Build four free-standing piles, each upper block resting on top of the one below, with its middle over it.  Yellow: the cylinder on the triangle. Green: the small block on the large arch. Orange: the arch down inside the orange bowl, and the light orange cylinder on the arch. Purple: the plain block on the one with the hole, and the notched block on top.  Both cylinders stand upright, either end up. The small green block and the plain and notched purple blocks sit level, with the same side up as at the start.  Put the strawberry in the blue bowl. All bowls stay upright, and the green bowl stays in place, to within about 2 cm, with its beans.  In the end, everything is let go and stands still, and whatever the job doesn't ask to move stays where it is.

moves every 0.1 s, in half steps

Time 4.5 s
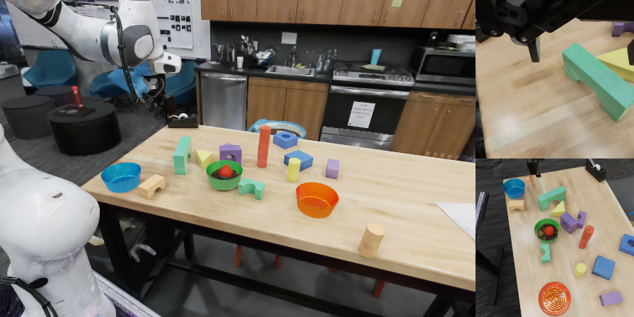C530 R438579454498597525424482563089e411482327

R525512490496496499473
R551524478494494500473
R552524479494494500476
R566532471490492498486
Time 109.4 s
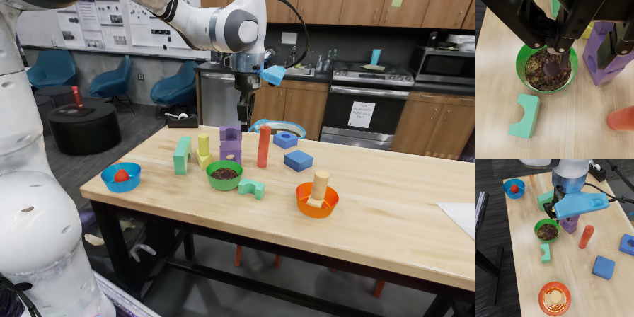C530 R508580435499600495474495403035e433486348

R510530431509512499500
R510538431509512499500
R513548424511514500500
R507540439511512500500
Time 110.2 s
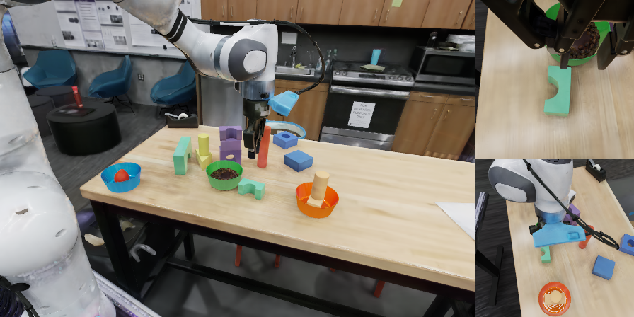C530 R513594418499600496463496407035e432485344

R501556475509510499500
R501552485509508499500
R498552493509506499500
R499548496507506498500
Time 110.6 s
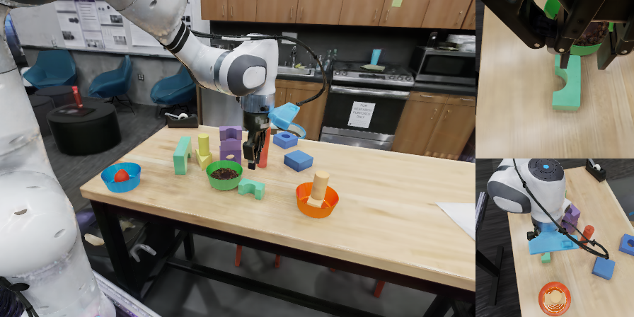C530 R513601416499600497461496408035e433485345

R499542496507506498500
R501536496507506498500
R501530496507506498500
R501528496507506498500
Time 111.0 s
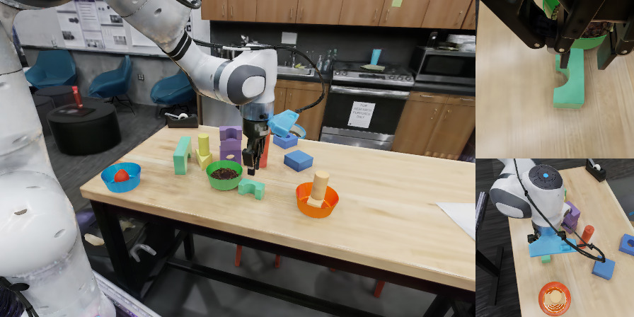C530 R513606415499600497460496408035e435486346

R502526494507506498500
R502526494507504498500
R501522496507504498500
R501516496507504498500
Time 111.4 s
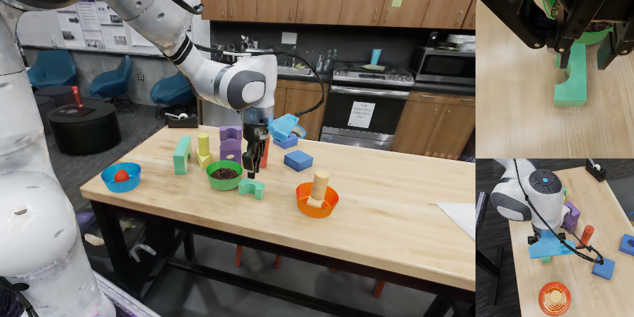C530 R513608415499600497459497409035e436486347

R501510496507504498500
R501508496507504498500
R501506498507504498500
R501506498507504498500
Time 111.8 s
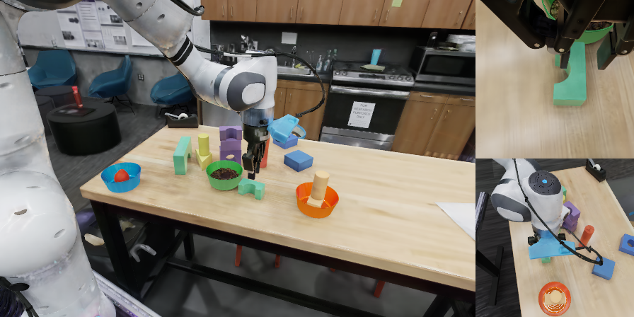C530 R513609415499600498459498409035e436486347

R499506496504502499500
R499502496
hold
hold
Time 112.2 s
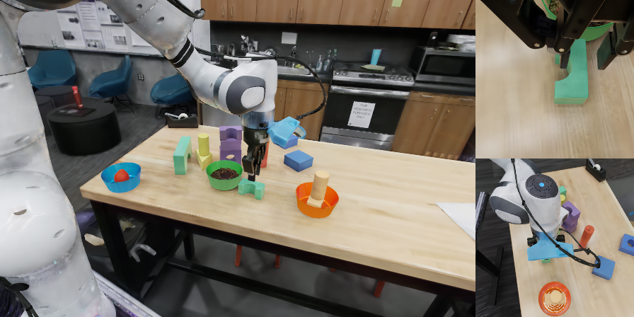C530 R514610415499600499457499410035e436486347

R498496499
R498496499
R498496499
R498496499
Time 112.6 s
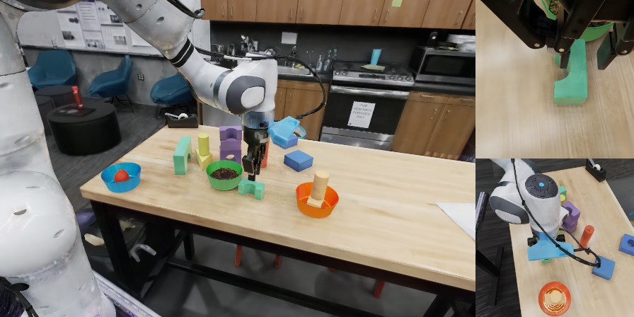C530 R514610415499600499458499409035e436486347

R498496499
hold
hold
hold
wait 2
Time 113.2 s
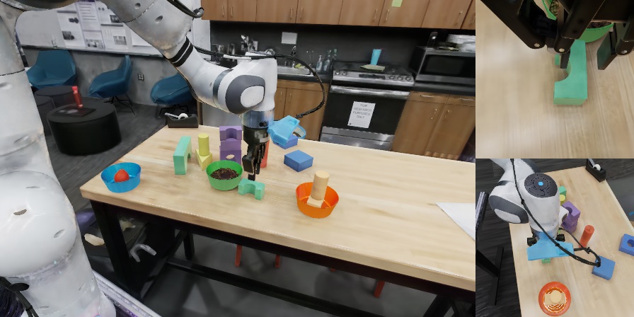C530 R514609415500600500458499409035e435486346

R498518499500500500514
R498532499500500500514
R500542500500500500512
R503544503
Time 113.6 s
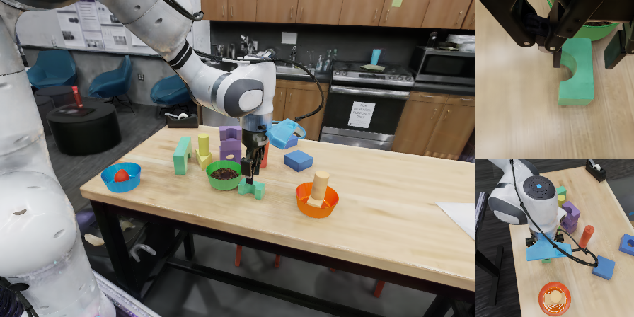C530 R512612414499600499458499409050e436486347

R506544506
R509540510
R509536510
R509534510
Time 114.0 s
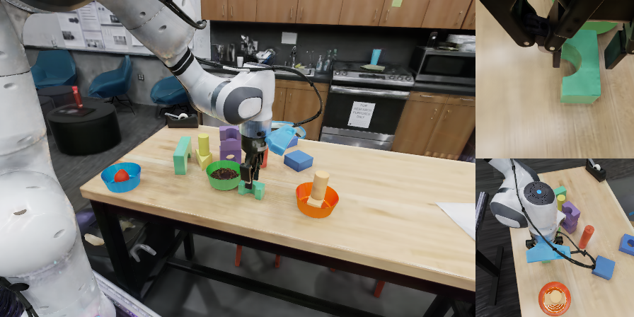C530 R512616414499600499458499409050e437487348

R509534510
R509532510
R509526510
R509520510
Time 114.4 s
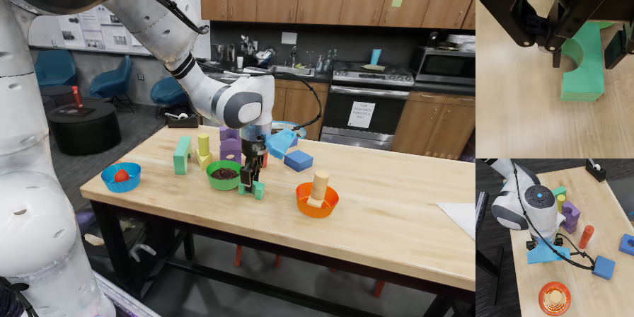C530 R512618414499600499458499409050e438487349

R509516510
R509514510
R507512509
R505508508
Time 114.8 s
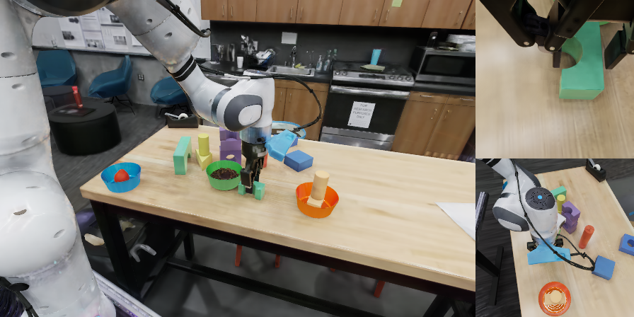C530 R513620414499600499458499409050e439488350

R505504508
R506500506
R504498506
R501498503
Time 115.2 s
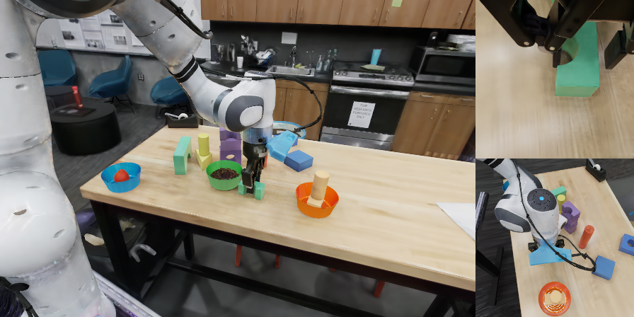C530 R514620415500600500458500409050e440488351

hold
hold
R496498499
R496498499
R496498499
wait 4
R496498499500500500460
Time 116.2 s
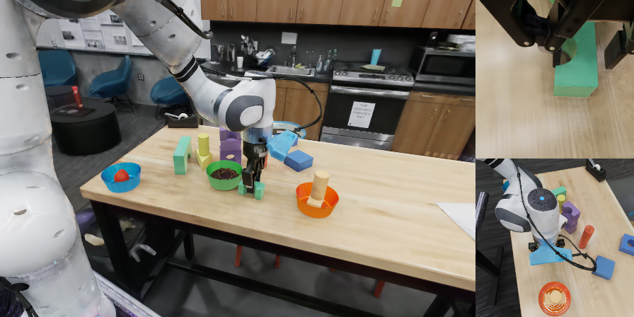C530 R514620415500600500458500409048e440488351

R496498499500500500460
R496498499500502500460
R499498497500502500463
R499498497500502500472
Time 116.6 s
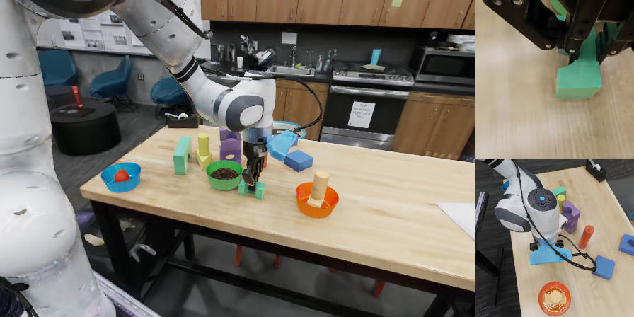C530 R514620415500600500458500409017e440488351

R499498497500500500481
R499498497500500500485
R499498497500500500485
R499498497500500500485
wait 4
R499480497
R499460497
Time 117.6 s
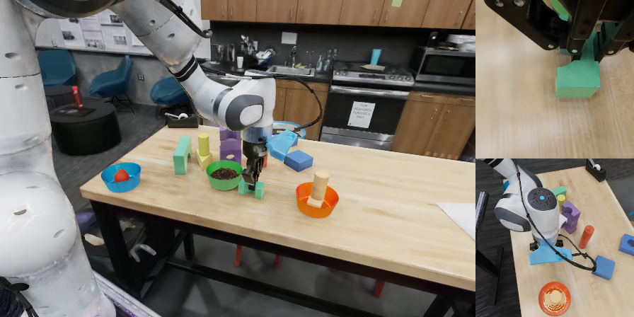C530 R513619415499600500458499409015e439488350

R501442498
R502432501
R504428501
R504428501
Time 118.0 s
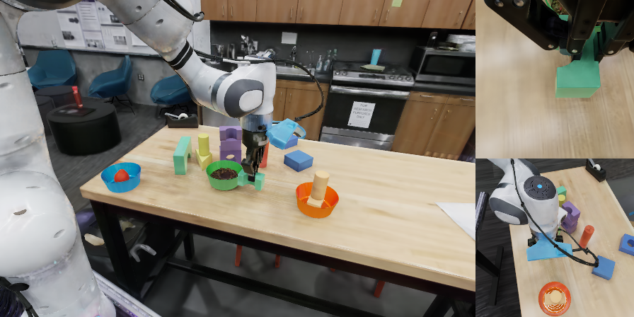C530 R513610415499600500458499409015e435486346

R503426503
R502426507
R487410519500518500490
R473394528500532500490
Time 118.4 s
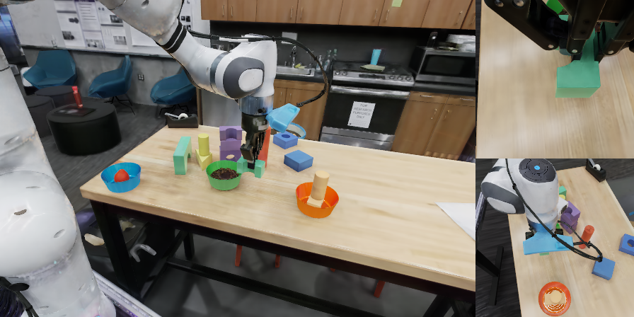C530 R511598415499600500455499411015e430484342

R448394549500546500490
R431398562501552498490
R446434551499538497490
R469466532498524499490
